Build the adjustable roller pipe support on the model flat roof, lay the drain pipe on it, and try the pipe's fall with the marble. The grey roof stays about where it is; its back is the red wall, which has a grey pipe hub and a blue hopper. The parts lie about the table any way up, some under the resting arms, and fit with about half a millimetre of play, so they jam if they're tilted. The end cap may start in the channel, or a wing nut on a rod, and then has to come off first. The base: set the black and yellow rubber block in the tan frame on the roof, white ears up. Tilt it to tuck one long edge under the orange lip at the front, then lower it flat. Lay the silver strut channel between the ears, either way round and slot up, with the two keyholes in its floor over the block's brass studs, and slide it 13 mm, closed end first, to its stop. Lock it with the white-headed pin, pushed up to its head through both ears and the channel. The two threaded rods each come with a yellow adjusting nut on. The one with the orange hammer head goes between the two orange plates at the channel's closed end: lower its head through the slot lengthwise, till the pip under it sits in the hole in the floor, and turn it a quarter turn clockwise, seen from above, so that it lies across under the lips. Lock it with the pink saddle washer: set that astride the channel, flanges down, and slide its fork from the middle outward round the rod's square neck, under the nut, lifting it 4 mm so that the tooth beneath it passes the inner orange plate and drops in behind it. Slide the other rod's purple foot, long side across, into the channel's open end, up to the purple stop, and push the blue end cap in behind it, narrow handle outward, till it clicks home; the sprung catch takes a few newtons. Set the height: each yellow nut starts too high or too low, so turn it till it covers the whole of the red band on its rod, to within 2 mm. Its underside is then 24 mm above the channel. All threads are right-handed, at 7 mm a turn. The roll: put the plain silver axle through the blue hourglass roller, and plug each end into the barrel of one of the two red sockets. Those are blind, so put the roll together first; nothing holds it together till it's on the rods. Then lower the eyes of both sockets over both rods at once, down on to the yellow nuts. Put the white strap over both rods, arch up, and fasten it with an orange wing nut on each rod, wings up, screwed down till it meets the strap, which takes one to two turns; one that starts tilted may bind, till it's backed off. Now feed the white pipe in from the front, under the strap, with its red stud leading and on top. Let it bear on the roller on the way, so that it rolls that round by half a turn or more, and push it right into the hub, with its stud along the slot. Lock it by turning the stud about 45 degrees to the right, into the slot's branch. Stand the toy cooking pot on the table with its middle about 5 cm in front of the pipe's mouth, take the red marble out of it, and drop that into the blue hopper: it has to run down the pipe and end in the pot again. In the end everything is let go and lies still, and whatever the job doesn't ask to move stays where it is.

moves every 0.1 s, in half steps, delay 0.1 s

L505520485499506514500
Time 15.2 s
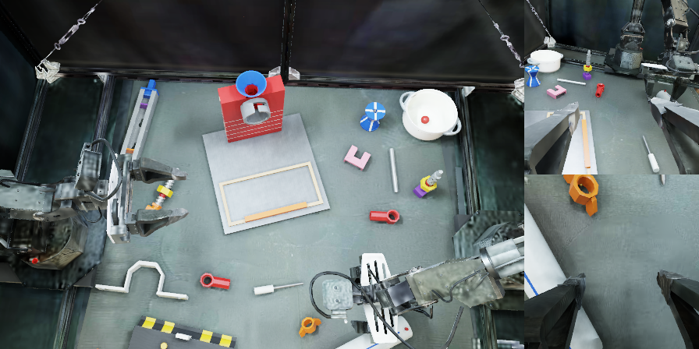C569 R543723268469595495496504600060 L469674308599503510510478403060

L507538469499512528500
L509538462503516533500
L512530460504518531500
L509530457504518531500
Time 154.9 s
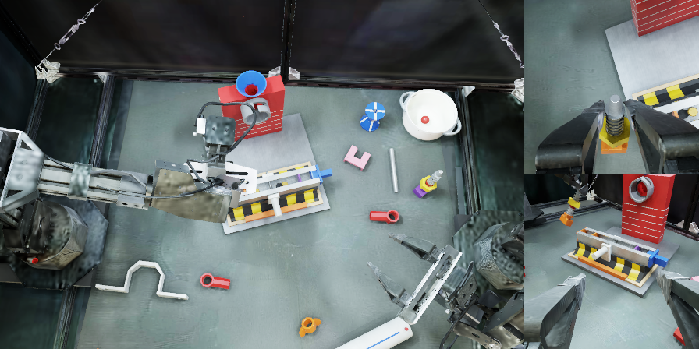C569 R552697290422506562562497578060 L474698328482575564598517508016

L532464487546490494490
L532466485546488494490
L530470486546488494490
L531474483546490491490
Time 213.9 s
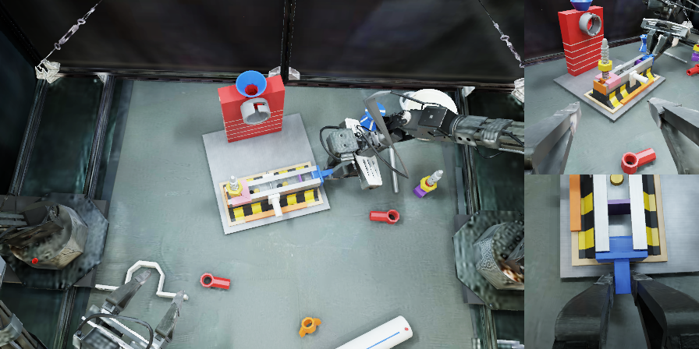C569 R535725336438577483475502597011 L459692274550508586587493450058

R534500505
R527502500501498499490
R517498504
R517500504
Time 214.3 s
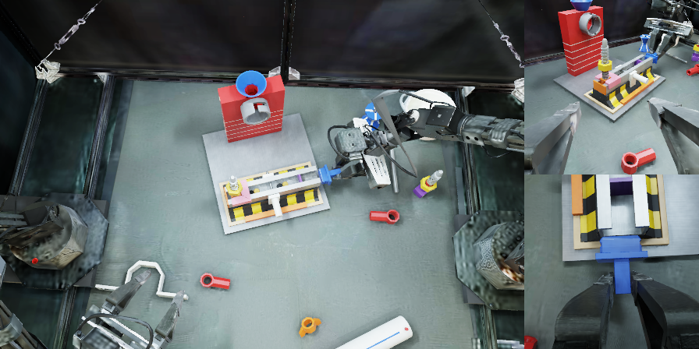C569 R539726336439577483475502597011 L459692274550508586587493450058

R517500504
R507498505
R498500507
R497500506
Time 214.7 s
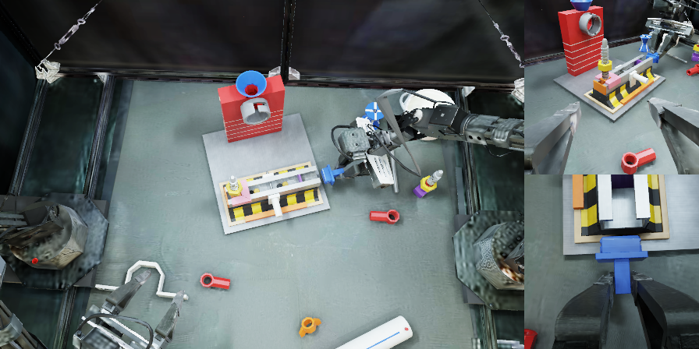C569 R540726336439577483475502597011 L459692274550508586587493450058

R497498506
R498498507
R498500507
R498500507
R497500506
R497500506
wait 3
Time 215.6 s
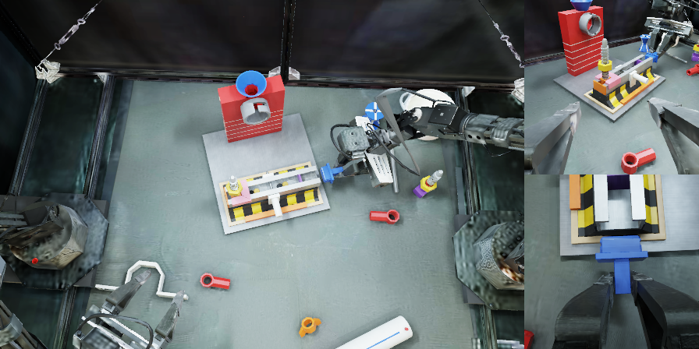C569 R540726337439578483475501597011 L459692274550508586587493450058

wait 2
R521504497502494493490
R541508492504488486490
R536506492503490489490
R534502499509486486490
R537504499512480481490
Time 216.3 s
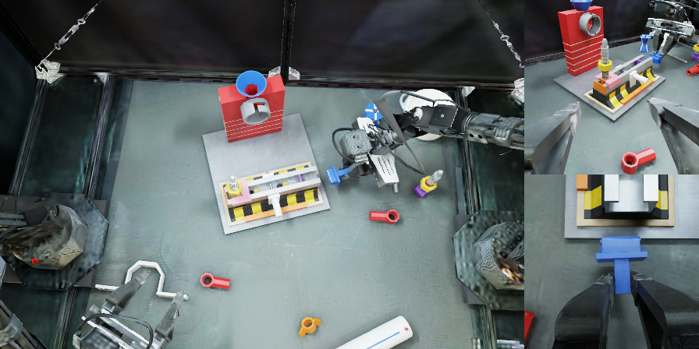C569 R545728337447582482468501595011 L459692274550508586587493450058

R533510497509482483490
R523512498506488489490
R516512497503494492490
R514514495502494493490
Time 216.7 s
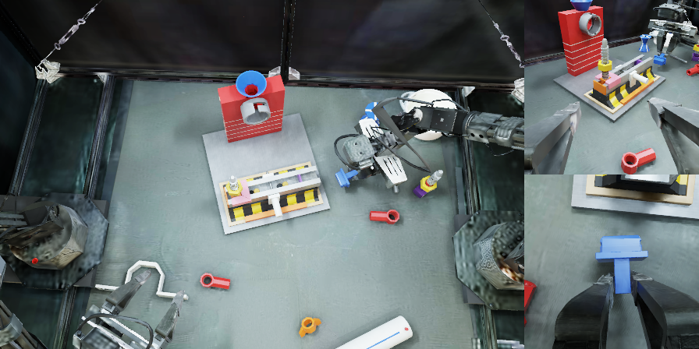C569 R550730337455588481461500592011 L459692274550508586587493450058

R513516494502496493490
R513516491500496494490
R513514491499496496490
R511518488
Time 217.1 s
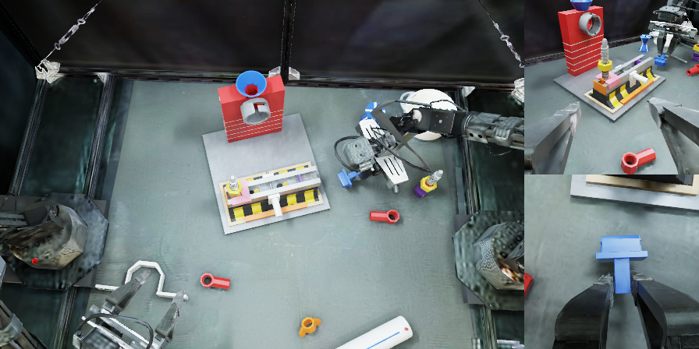C569 R551731337458589482460500592011 L459692274550508586587493450058

R510520491
R509518492
R508512490
R508510490
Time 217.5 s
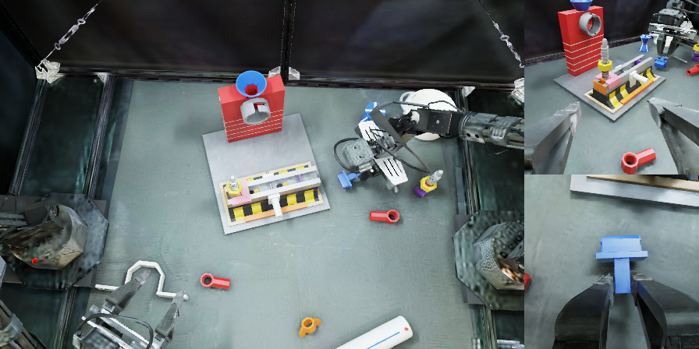C569 R551733337458589481459500591011 L459692274550508586587493450058

R508508490
R508508490
R508508490
R506506492
R504502496
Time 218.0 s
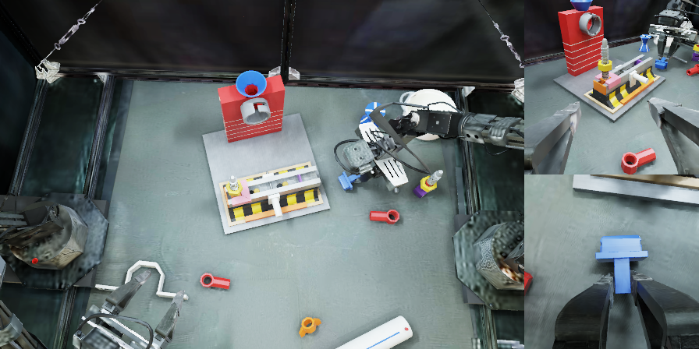C569 R552734336459589481459501591011 L459692274550508586587493450058

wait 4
R500502500
R500508500501500499490
R500512500
R500514500
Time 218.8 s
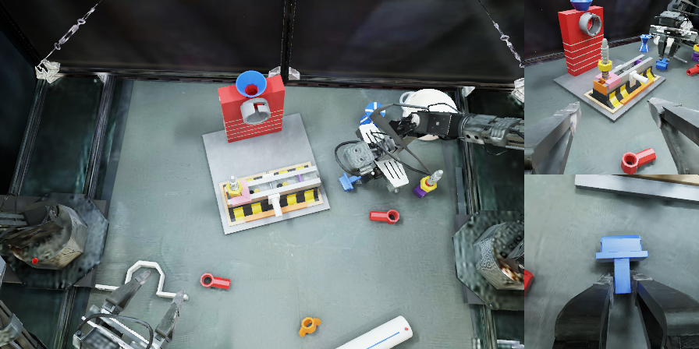C569 R552735337459589481459500591011 L459692274550508586587493450058

R499514496
R500512497
R500508497
R500500500500500500490
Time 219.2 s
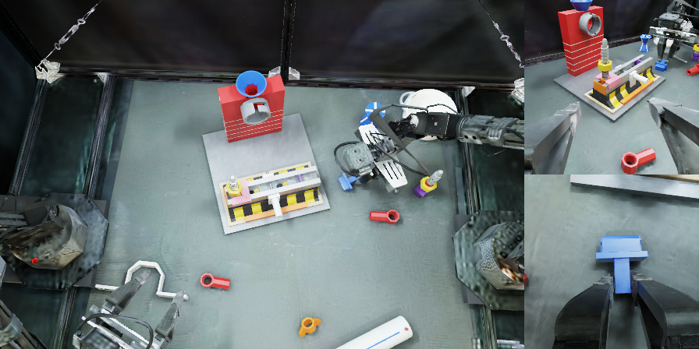C569 R552736337459589482460500591011 L459692274550508586587493450058

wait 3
R500502500500500500514
R501500499500500500513
R501500499500500500510
R501500499
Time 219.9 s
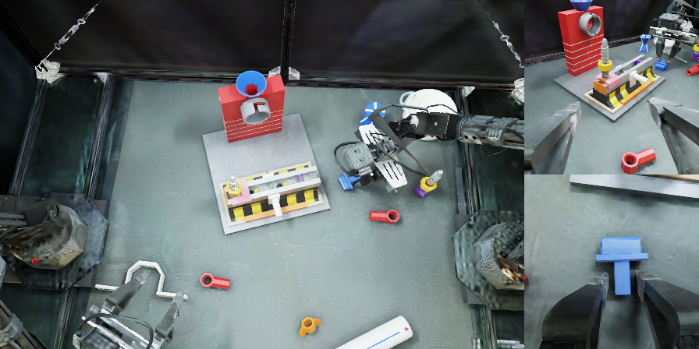C569 R552736337459589482460500592022 L459692274550508586587493450058

R499500501
hold
hold
R514456512
R528414525503502503500
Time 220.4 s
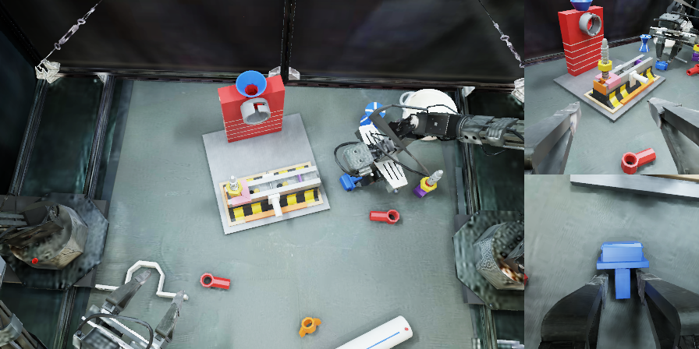C569 R553735336460589481459501591022 L459692274550508586587493450058

R530408527506500503500
R526424520507498502500
R536444495507488496500
R549454480508482490500
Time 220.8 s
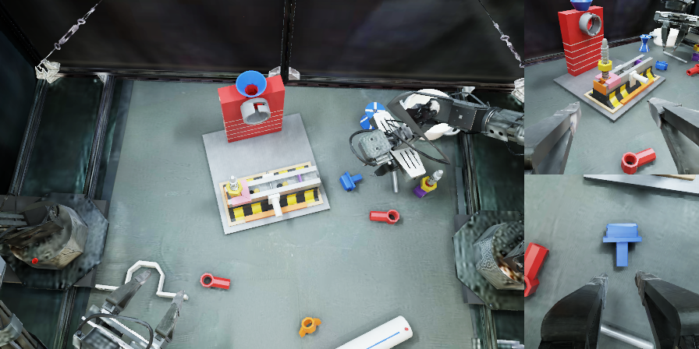C569 R558722338460590481456499590022 L459692274550508586587493450058

R539470484505488490500
R545472478508482488508
R558464472512474484508
R570454467515470478508
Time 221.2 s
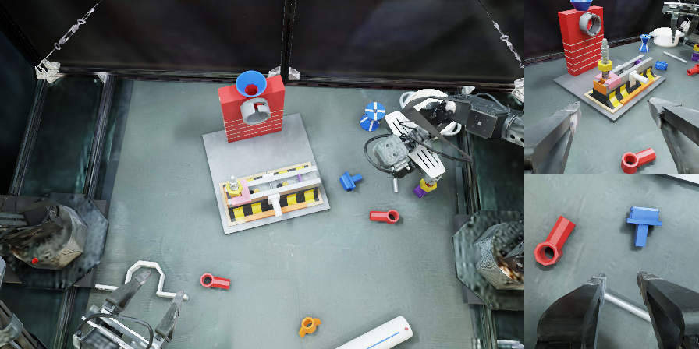C569 R565717334467593482447498585027 L459692274550508586587493450058

R574454468517470477505
R568442476518470478506
R563432486522472480500
R555446498521476481500
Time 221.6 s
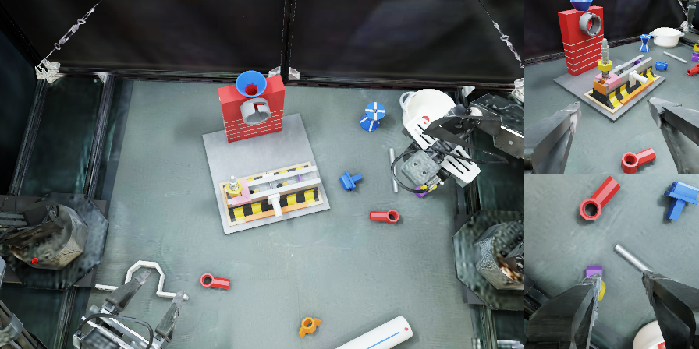C569 R580706329484598488430498571036 L459692274550508586587493450058

R541462509521480484500
R532476514515486487500
R518484514512490492500
R514494512507492493500
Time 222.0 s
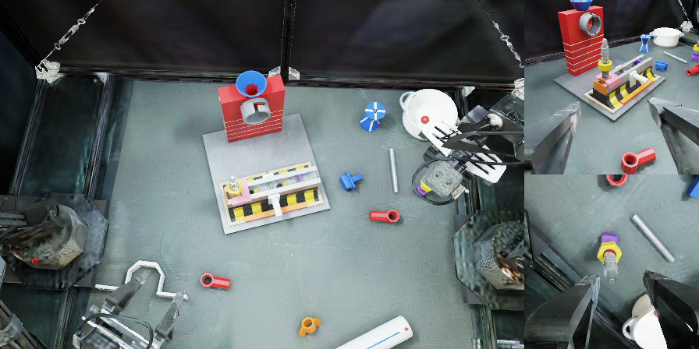C569 R587702329494600496424498565036 L459692274550508586587493450058

R509500510505492493500
R509504510505494493500
R510508508503494492500
R511510506502494493500
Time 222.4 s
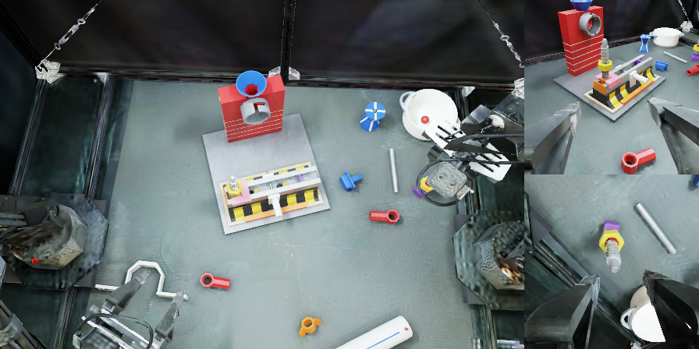C569 R589702331497600499422498562036 L459692274550508586587493450058

R511512503502494493500
R511512503502496493500
R507508505500498494500
R503506503
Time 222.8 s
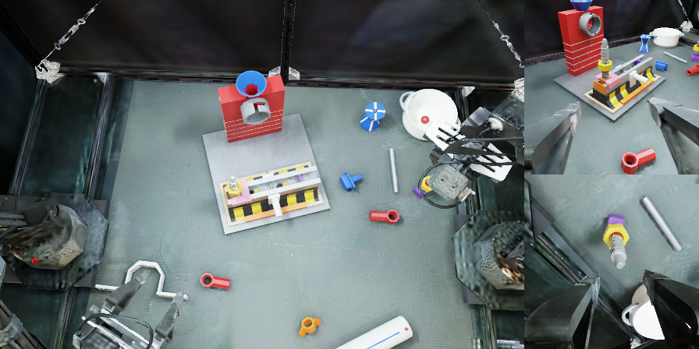C569 R590703331500600500420500560036 L459692274550508586587493450058

R501504501
R501504501
R501504501
R500504503
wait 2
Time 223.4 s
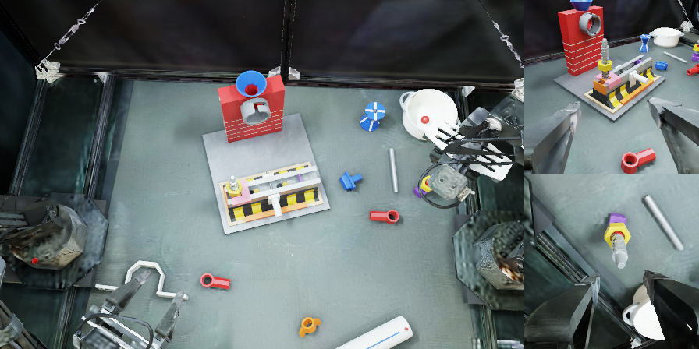C569 R591704331501600499420501560036 L459692274550508586587493450058

hold
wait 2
R496516504
R494536508
R496530504
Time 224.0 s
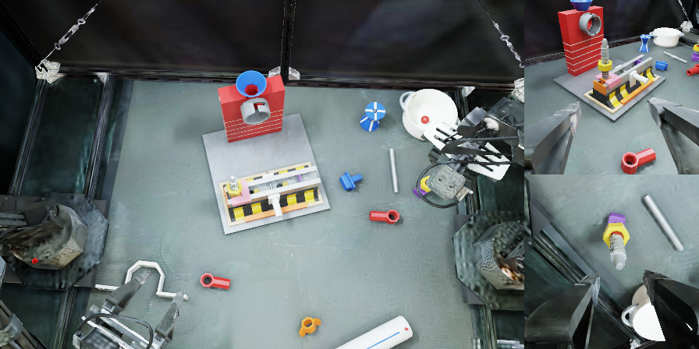C569 R590705332501600500420501560036 L459692274550508586587493450058

R500532500
R503534497
R503536497
R503522497
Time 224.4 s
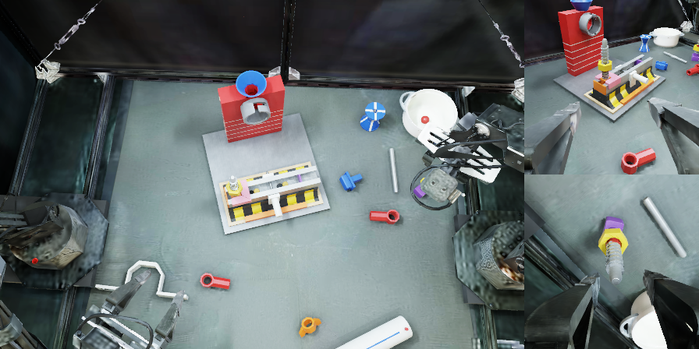C569 R590712332501600500420501560036 L459692274550508586587493450058

R504518496
R504518496
R503518497
R503518497
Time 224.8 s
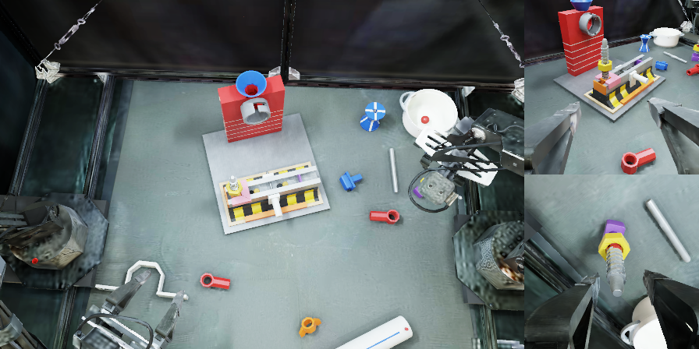C569 R590714332501600500420501560036 L459692274550508586587493450058

R504516496
R504516496
R506516495
R504512496
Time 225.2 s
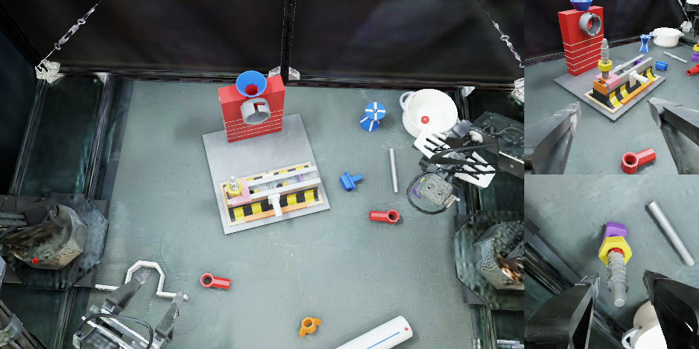C569 R590717332501600500420501560036 L459692274550508586587493450058

R504508496
R503504497
R503502497
R502502496
R503504497
R503502497
hold
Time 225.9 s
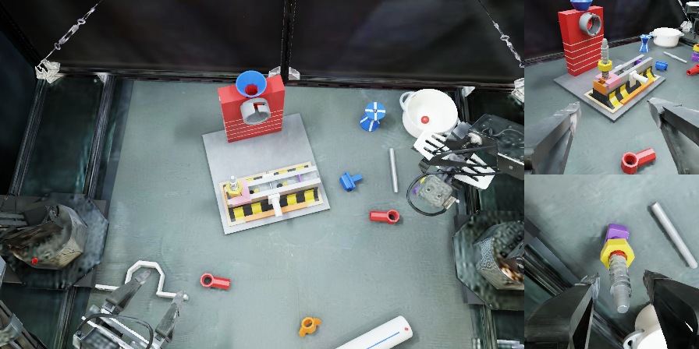C569 R590718332501600500420501560036 L459692274550508586587493450058

hold
hold
R500500500500502500463
R500500500500502500463
R500500500500500500477
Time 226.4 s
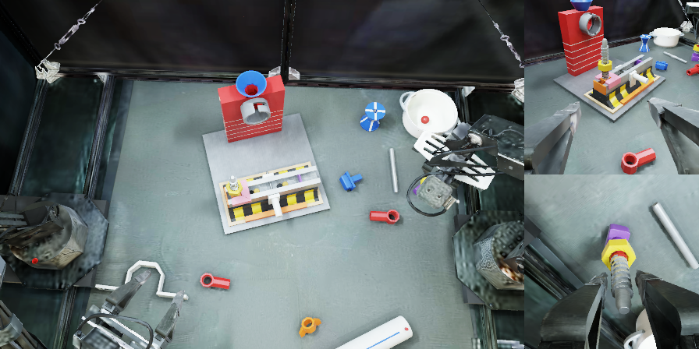C569 R590718332501600499420501560019 L459692274550508586587493450058

R500500500500500500485
R500500500500500500485
R500500500501500501485
hold
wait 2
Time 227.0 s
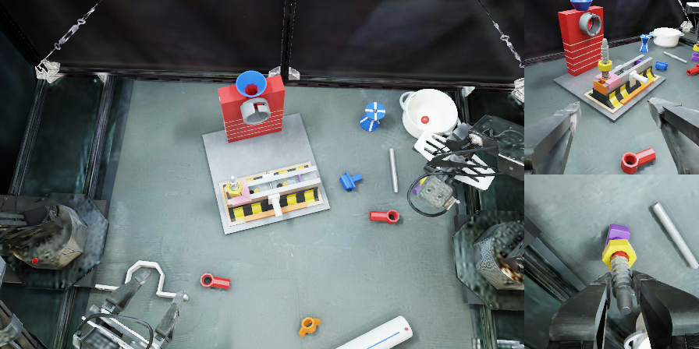C569 R590718332501600500420501560016 L459692274550508586587493450058

hold
R488474505501494501490 L528502510500498500500
R477450507503488503490 L557504521499496501500
R474452507504488504490 L553504520
R466462510503484503490 L560502519
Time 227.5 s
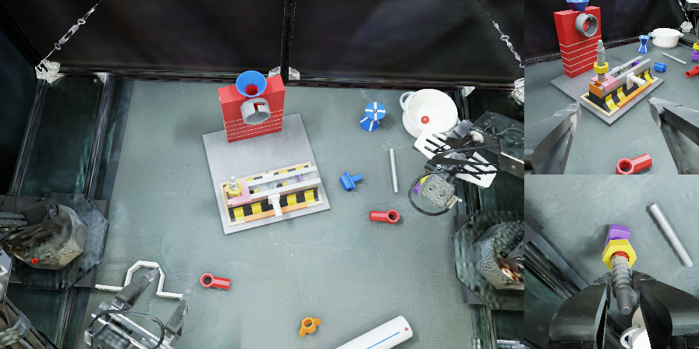C569 R589714332501600500418501557016 L463692277549508587587493452058

R457472512501476501490 L570500512
R456476511499476501490 L573500512
R453480510499474501490 L576500518
R448480512500472503490 L581498515
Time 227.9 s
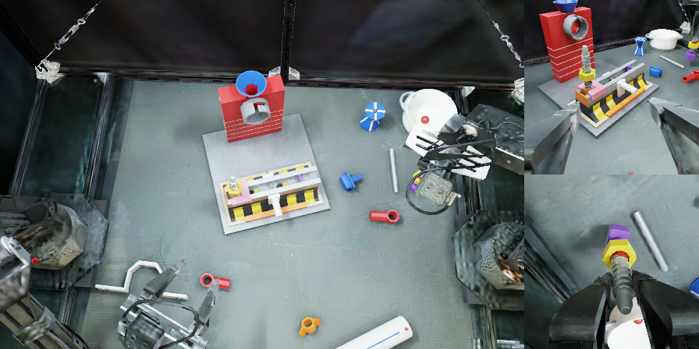C569 R584710333501600499412501547016 L474692279548509587588494452058

R450482510501472501490 L577496517
R447482510501472501490 L578496518
R443480511501468501490 L581494515
R448480512501472501490 L573494515
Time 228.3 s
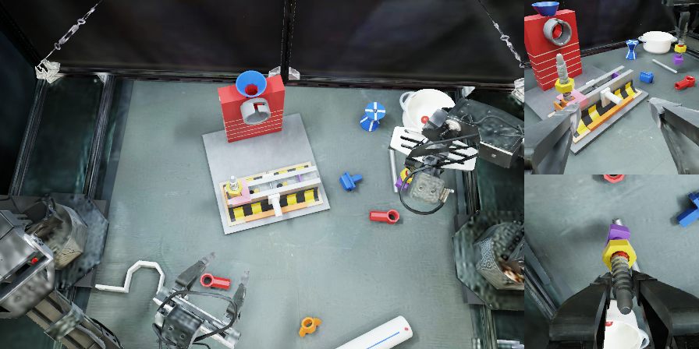C569 R575708334501600499404501528016 L489692283548509587588494452058

R441480513501468501490 L568492509500502497500
R432478511501462501490 L566492502
R425476509501458501490 L544492498
R422474509503458503490 L523494498
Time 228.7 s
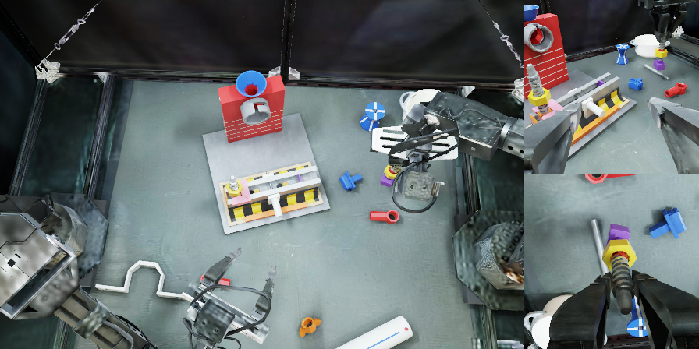C569 R565706335502600499400502507016 L499692285548508587588494452058

R422474509503458503490 L511492498
R422474509503456503490 L507492496
R420474507503456503490 L506494497
R422474506503458503490 L504496499
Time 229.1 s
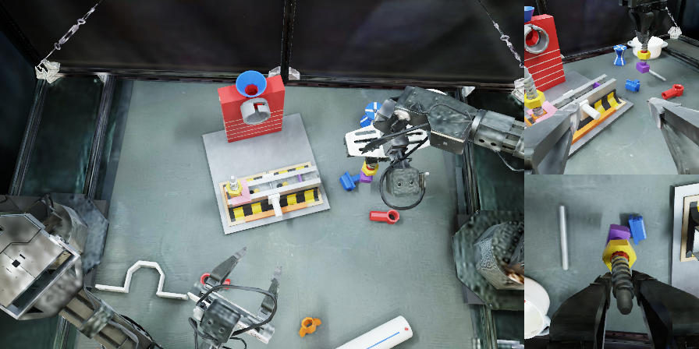C569 R554704336502600499401502484016 L500692285549508587587494452058

R422474506504460504490 L504496499
R427474506505464506490
R440476506505472506490
R453488505504478504490
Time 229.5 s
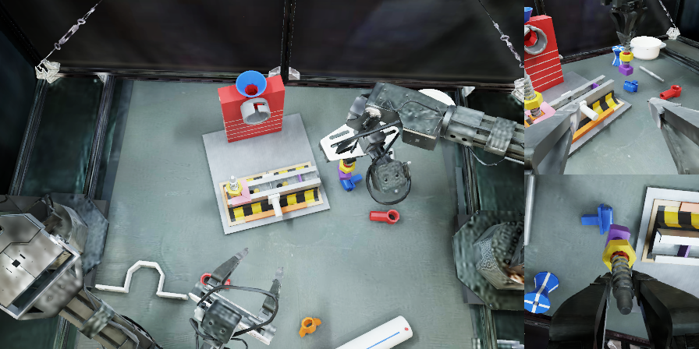C569 R541701336501600501409501459016 L500691284549508587587493451058

R460496504503482503490
R467500503503486503490
R473496503503490503490
R480496502501494504490
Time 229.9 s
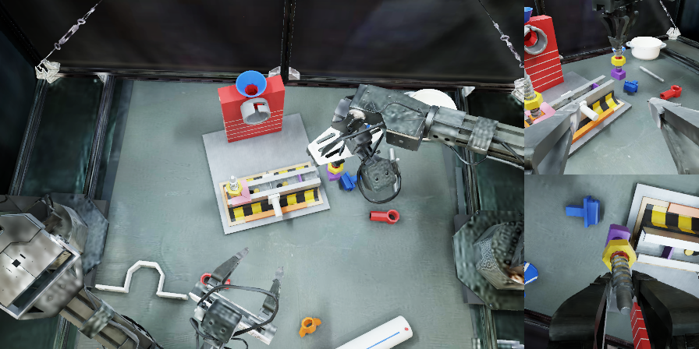C569 R537703336501600500412501453016 L500691284549508587587493451058

R486498502
R489500502
R490502501
R493504501501498501490
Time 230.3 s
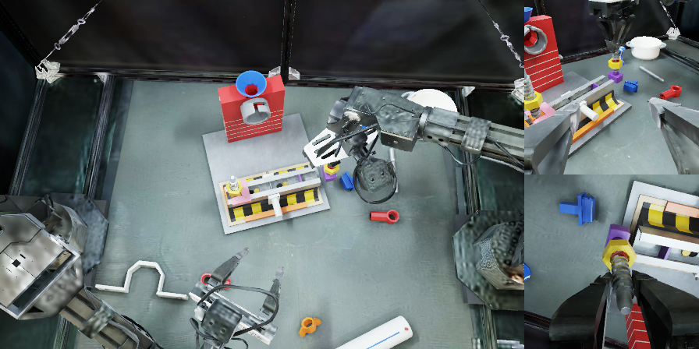C569 R535705336500600501413500451016 L500691284549508587587493451058

R496504498
hold
R499496499
R499494499
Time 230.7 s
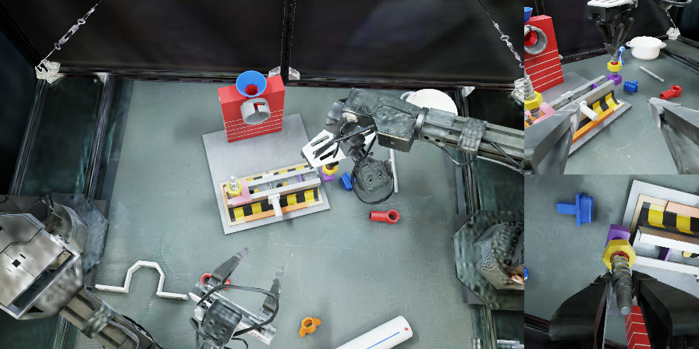C569 R535706336501600501413501451016 L500691284549508587587493451058

R497494500
R499494499
R499494501
R497494500
R499494501
R499494501
R497496500
R499496499
R499494501
R500496500
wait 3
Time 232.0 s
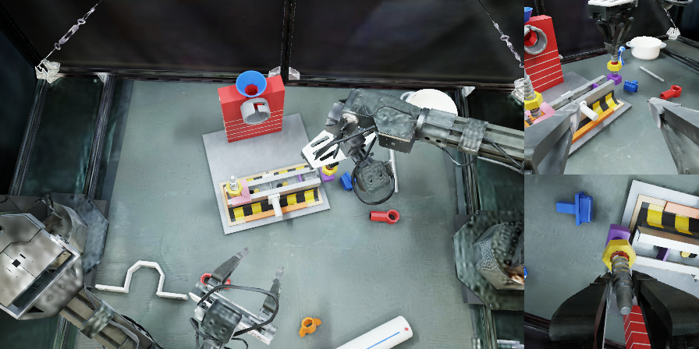C569 R534706336500600501413501450016 L500691284549508587587493451058

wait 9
R494498500
R490500495
R486498496
R482500495500498500490
R485504498
R487508498
R492506500
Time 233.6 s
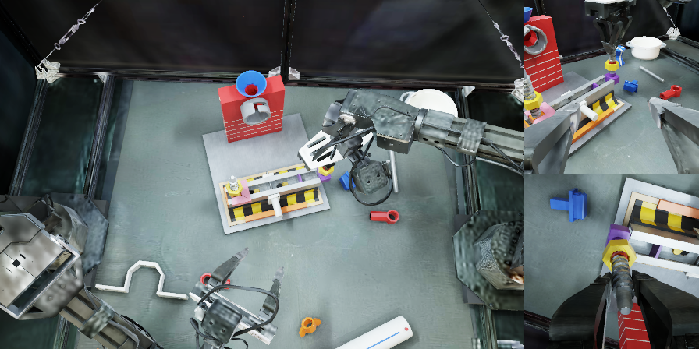C569 R532705335499600501414500449016 L500691284549508587587493451058

R493508498
R493506498
R493506498
R493506498
R494504497
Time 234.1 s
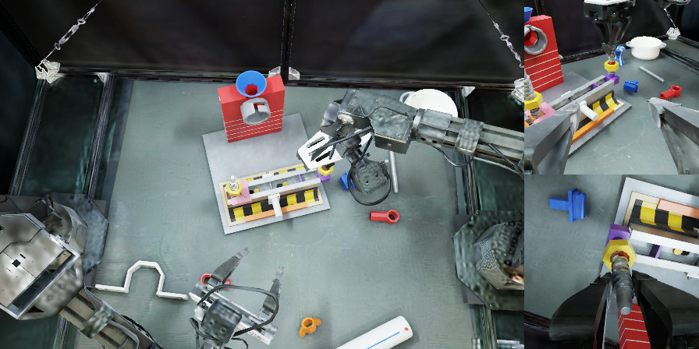C569 R532705336500600501414501450016 L500691284549508587587493451058

R494502497
R497502497
hold
hold
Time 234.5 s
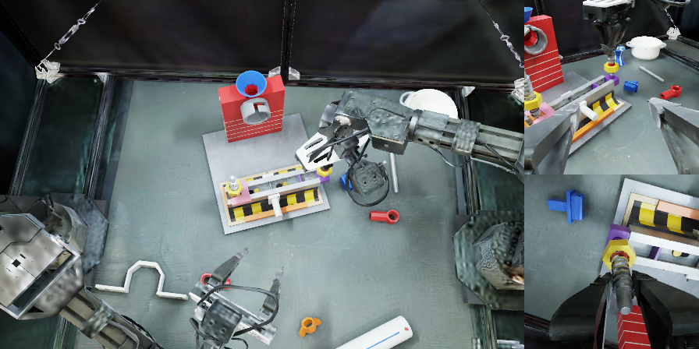C569 R532706335500600501414501450016 L500691284549508587587493451058

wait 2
R496500498
R492500497
R487498495
R486500494
R490500495
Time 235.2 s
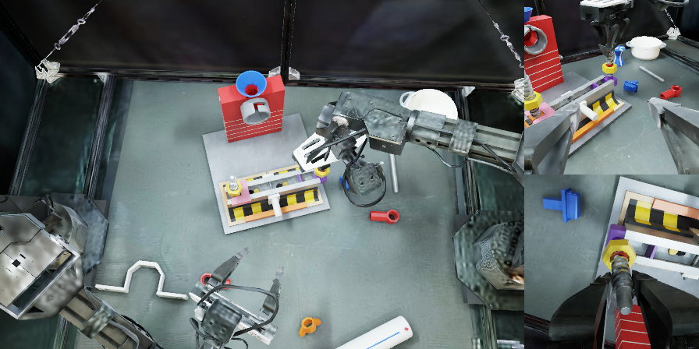C569 R530706335500600501413501450016 L500691284549508587587493451058

R490500495
R487500495
R486498494
R486498494
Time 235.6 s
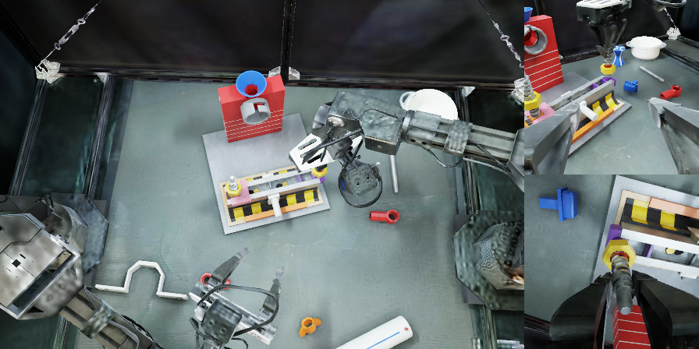C569 R528706334500600501413501450016 L500691284549508587587493451058

R485500495
R487500495
R487498495
R487500495
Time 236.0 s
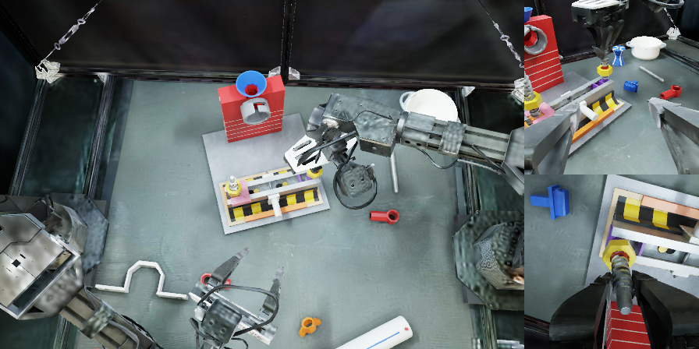C569 R526706334500600501413501450016 L500691284549508587587493451058

R489498497
R489498497
R487500498
R492498500
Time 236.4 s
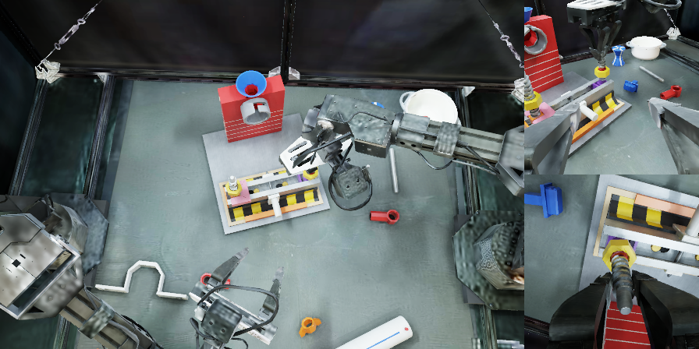C569 R524706333500600501414500450016 L500691284549508587587493451058

R492500500
R493498501
R496498501
hold
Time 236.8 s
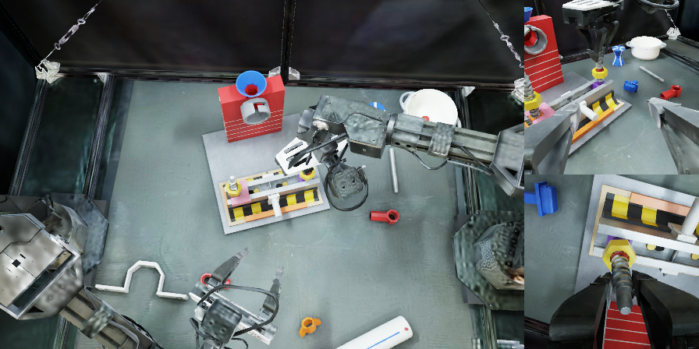C569 R523706333500600501414501450016 L500691284549508587587493451058

hold
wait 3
R499500499500500500527
R499500501500500500527
R500498500500500500521
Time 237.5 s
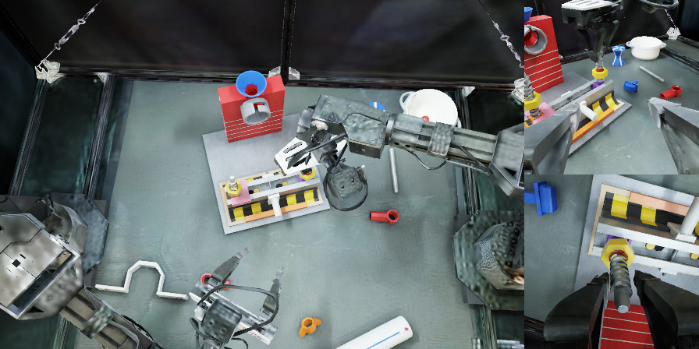C569 R522705333500600501414500449037 L500691284549508587587493451058

R506502503
R506502503
R503502503
R503502500
R506454500
R508408500
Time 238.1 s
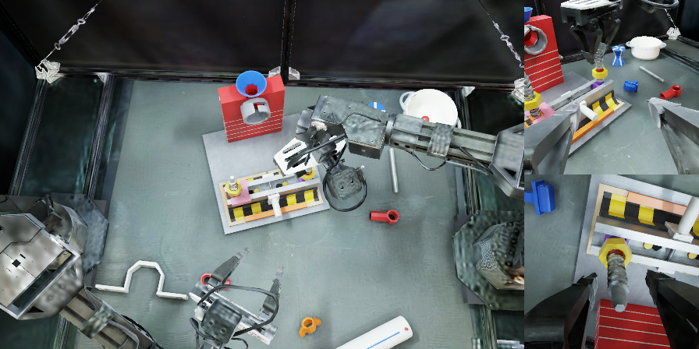C569 R522704333501600501414501449041 L500691284549508587587493451058

R506406503501506501500
R504422507503510506500
R501446513502522509500
R502458517502530509500
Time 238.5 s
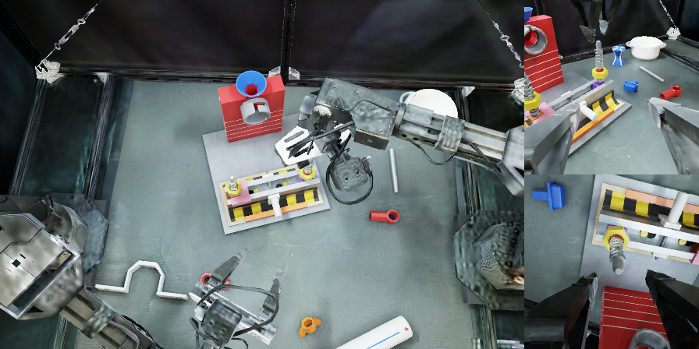C569 R523692333501600501411501455041 L500691284549508587587493451058

R502476514501536504500
R502490509500536503500
R504494507500540503500
R508494512498544504500
